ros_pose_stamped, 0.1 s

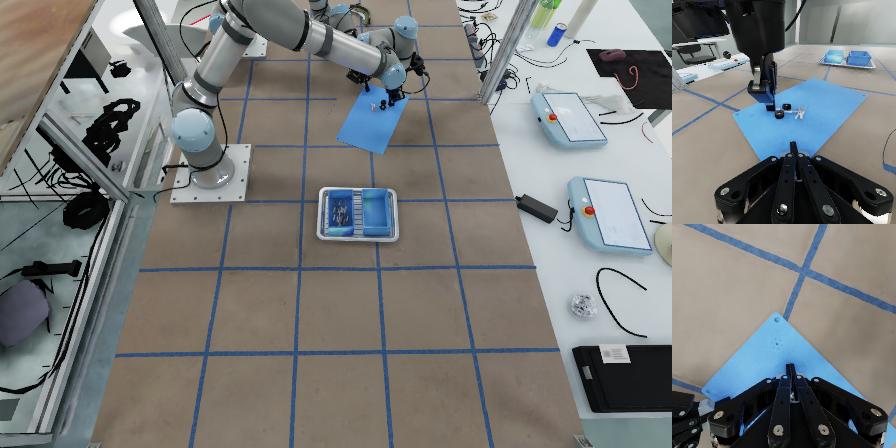R 646 -39 15, 0 0 -100, 37 -93 0, 3. L 554 42 16, 36 -75 -56, -90 -43 0, 0. Camera 419 -1112 993, 0 48 -88, 100 -1 0
right_pose: {position: {x: 0.6458, y: -0.0389, z: 0.0152}, orientation: {x: -0.982, y: -0.187, z: -0.001, w: 0.001}}
right_gripper: {position: 0.0035}
left_pose: {position: {x: 0.5543, y: 0.0417, z: 0.0162}, orientation: {x: 0.745, y: -0.472, z: 0.398, w: 0.252}}
left_gripper: {position: 0.0000}

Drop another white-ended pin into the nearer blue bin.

right_pose: {position: {x: 0.6454, y: -0.0390, z: 0.0240}, orientation: {x: -0.982, y: -0.186, z: -0.001, w: 0.001}}
right_gripper: {position: 0.0000}
left_pose: {position: {x: 0.5533, y: 0.0426, z: 0.0143}, orientation: {x: 0.747, y: -0.471, z: 0.396, w: 0.251}}
